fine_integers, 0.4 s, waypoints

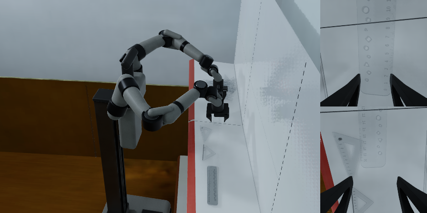R 506 -61 115, 8 26 -96, 100 3 9, 62. L 498 153 75, 9 -24 -97, -100 -4 -8, 43. Base. Camera 492 -1514 1170, -16 81 -56, 98 19 0
50588,-6125,11539,-20751,-21652,-3653,6192,49845,15276,7539,21618,-20917,3584,4276,0,0,0

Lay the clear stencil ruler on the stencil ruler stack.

50603,-5083,11254,-20742,-21683,-3654,6189,49815,14036,7481,21504,-21045,3670,3633,0,0,0
